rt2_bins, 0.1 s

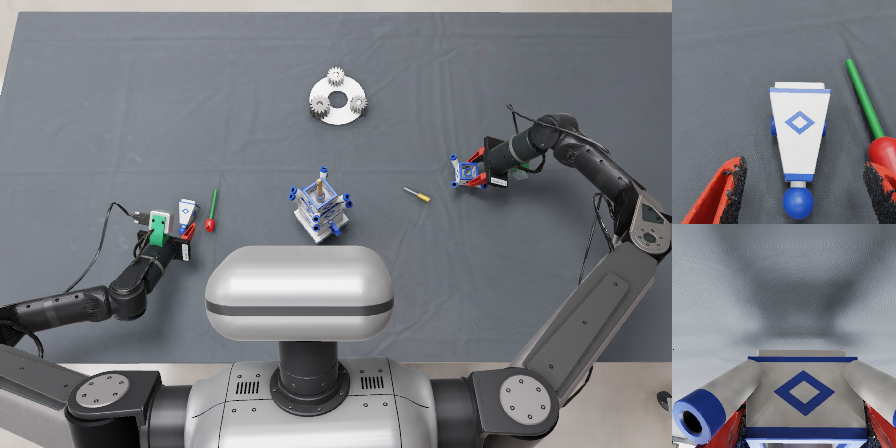R 496 -349 58, 2 43 -90, -100 6 0, 44. L 387 301 46, 78 -19 -60, -23 -97 1, 54. Camera 30 -19 1142, 31 -2 -95, -3 -100 1

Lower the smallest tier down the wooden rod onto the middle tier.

0 128 128 128 128 128 129 255 128 128 128 128 128 128 117
